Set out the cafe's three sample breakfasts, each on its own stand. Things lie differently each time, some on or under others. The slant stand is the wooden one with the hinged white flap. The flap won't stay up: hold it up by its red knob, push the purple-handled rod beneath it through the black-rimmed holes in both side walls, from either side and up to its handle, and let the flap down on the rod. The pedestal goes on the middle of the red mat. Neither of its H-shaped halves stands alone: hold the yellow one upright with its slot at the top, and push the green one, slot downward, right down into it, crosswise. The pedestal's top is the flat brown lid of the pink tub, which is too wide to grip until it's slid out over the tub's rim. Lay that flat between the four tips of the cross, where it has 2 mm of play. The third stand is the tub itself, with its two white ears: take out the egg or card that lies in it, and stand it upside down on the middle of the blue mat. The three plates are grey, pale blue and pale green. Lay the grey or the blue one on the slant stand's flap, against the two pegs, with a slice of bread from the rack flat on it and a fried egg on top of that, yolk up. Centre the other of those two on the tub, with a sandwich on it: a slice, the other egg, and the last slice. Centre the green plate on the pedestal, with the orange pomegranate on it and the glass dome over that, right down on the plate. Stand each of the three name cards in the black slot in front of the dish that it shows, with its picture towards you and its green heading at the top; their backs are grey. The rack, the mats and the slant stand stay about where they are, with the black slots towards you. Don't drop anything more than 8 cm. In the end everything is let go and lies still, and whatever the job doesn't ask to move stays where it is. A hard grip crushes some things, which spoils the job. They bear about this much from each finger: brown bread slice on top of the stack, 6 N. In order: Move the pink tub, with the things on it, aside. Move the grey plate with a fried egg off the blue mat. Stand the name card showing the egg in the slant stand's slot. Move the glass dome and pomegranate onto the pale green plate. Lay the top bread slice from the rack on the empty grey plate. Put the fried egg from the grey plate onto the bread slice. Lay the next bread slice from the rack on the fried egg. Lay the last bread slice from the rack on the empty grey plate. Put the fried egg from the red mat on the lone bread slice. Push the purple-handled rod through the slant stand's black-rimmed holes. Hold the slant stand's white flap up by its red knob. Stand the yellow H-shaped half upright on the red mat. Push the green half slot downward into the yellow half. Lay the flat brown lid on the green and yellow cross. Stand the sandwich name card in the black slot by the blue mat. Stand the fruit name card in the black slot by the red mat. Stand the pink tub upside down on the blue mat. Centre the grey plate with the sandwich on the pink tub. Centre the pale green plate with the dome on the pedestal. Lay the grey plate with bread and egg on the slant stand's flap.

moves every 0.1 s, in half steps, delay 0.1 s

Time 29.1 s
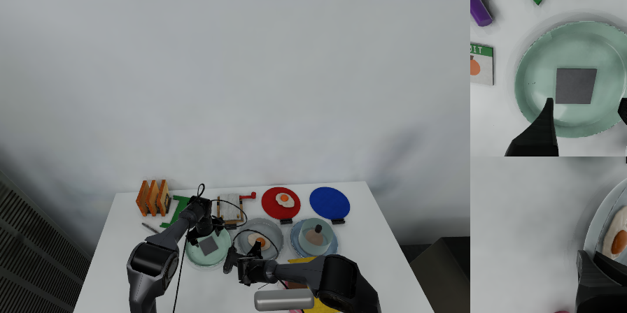C546 R514733344515586549530449581006 L469728361499600501586500552078

R506528499
R506528499
R506524499
R507520501
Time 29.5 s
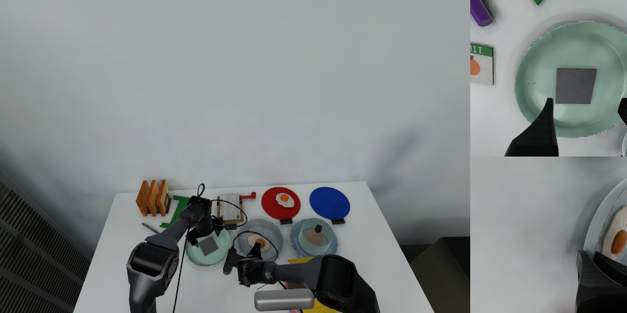C546 R514735344515586549530449581006 L469728361499600501586500552078

R507516501
R506516499
R507516501
R507516501
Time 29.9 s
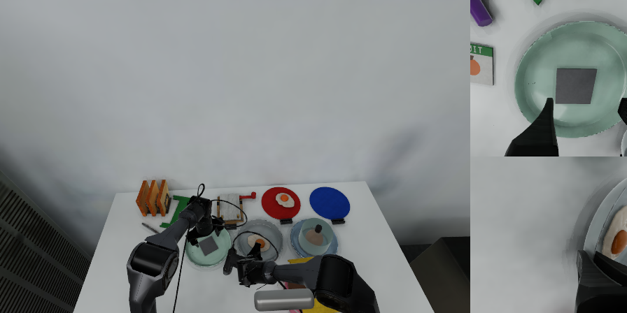C546 R514735344515586549529449581006 L469728361499600501586500552078

R506512499500500497517
R504506501498500499517
R503502500500500500512
hold
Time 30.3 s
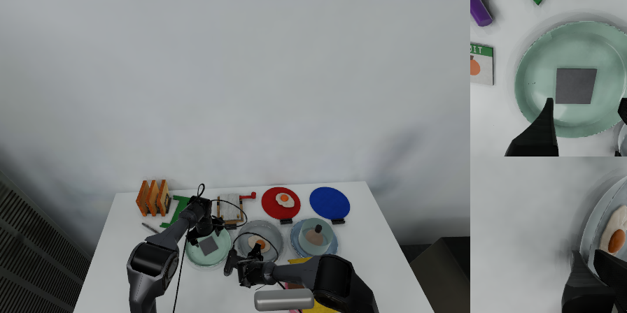C546 R515737344516586549528449581020 L469728361499600501586500552078

hold
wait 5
L501518498
L501536498
L501532498
